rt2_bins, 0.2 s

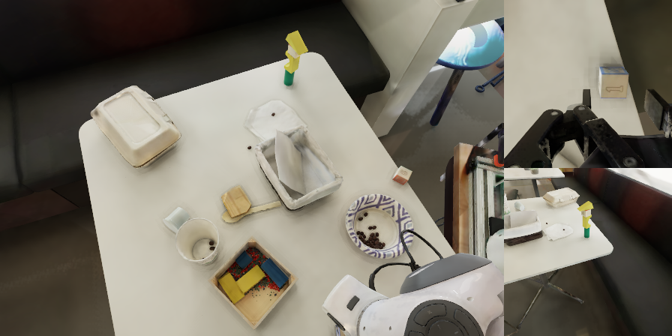R 346 248 63, 1 0 -100, -30 95 -1, 56. Camera 518 292 755, 14 -43 -89, -96 -28 -1

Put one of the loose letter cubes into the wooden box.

0 128 128 116 128 128 128 93
